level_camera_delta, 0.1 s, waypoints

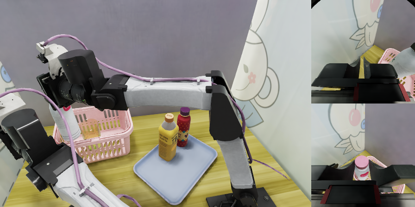R -304 314 466, -84 15 51, 52 -1 86, 44. L -385 386 362, -80 11 59, 59 0 80, 10. Camera 635, 0 60 80, 100 0 0

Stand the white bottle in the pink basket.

R501491499501499504456 L501499500499500500499
